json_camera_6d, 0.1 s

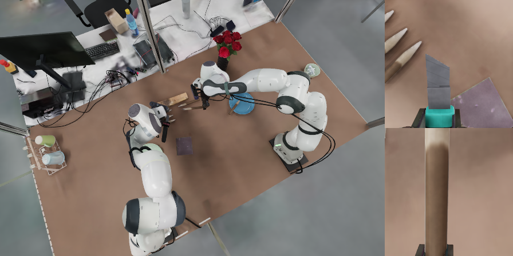R 86 -153 1320, -2 61 80, -23 -78 59, 18. L -171 -24 1176, 30 17 94, 89 29 -34, 26. Camera 1343, 0 -29 -96
{"right": {"position": [0.086, -0.153, 1.320], "rotation": [-0.974, 0.168, -0.154, -0.227, -0.777, 0.587], "gripper": 0.018}, "left": {"position": [-0.171, -0.024, 1.176], "rotation": [0.334, -0.940, 0.067, 0.893, 0.293, -0.342], "gripper": 0.026}}

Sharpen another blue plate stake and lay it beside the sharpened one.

{"right": {"position": [0.067, -0.185, 1.354], "rotation": [-0.947, 0.300, -0.115, -0.320, -0.857, 0.404], "gripper": 0.000}, "left": {"position": [-0.172, -0.025, 1.178], "rotation": [0.337, -0.939, 0.071, 0.896, 0.297, -0.330], "gripper": 0.000}}
